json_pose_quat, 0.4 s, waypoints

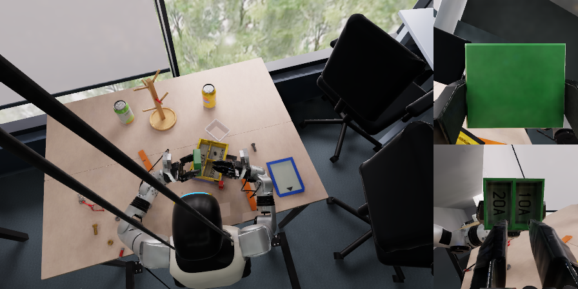R 276 -56 181, 19 91 37, 92 -4 -38, 19. L 284 7 197, 14 -92 37, -92 1 38, 73. Camera -87 -39 1041, 46 -3 -89, -11 -99 -2
{"right": {"position": [0.276, -0.056, 0.181], "rotation": [0.645, -0.499, -0.254, -0.520], "gripper": 0.019}, "left": {"position": [0.284, 0.007, 0.197], "rotation": [0.659, 0.494, -0.266, 0.500], "gripper": 0.073}}

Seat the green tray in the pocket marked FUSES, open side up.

{"right": {"position": [0.275, -0.051, 0.184], "rotation": [0.652, -0.492, -0.260, -0.515], "gripper": 0.018}, "left": {"position": [0.285, 0.009, 0.203], "rotation": [0.660, 0.486, -0.259, 0.512], "gripper": 0.031}}
